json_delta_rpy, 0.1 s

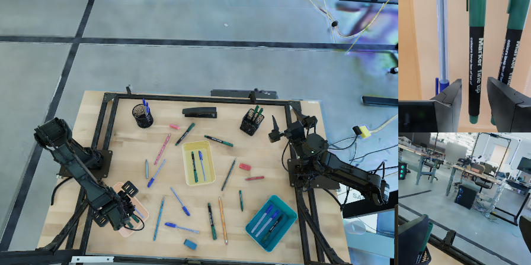R 191 -338 203, 94 33 0, 32 -90 31, 80. L -174 315 19, 3 2 -100, -78 63 -1, 22. Camera -298 -6 1039, 42 1 -91, 5 -100 1

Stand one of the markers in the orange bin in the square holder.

{"left": {"position": {"x": -0.2, "y": 0.4, "z": -0.3}, "grip": 0.26}}
